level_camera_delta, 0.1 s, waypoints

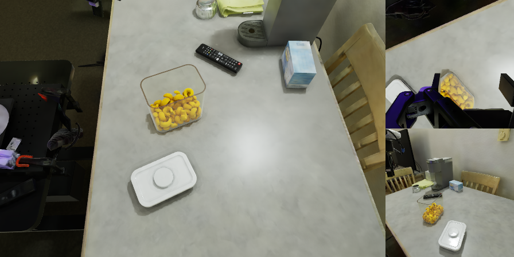R -192 393 511, -13 98 -15, 31 18 93, 76. Camera 691, 0 89 45, 100 0 0

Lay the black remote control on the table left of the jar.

R527511507500504498499
